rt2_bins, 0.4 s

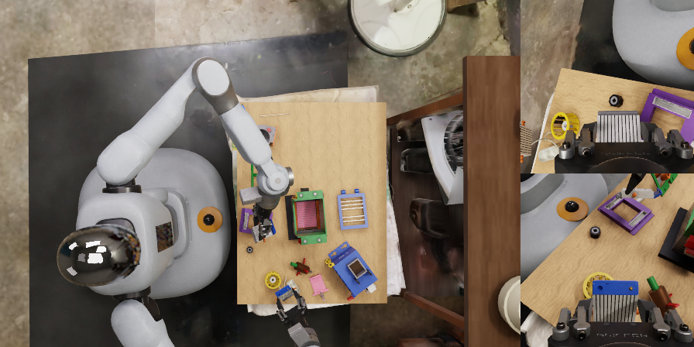R 427 -266 117, -18 54 -82, 90 43 9, 54. L 360 -52 107, -20 -59 -79, -18 81 -56, 54. Camera 343 132 1992, 2 1 -100, 99 -12 2

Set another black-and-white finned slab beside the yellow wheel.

0 128 129 128 127 128 128 223 134 119 129 103 170 157 223
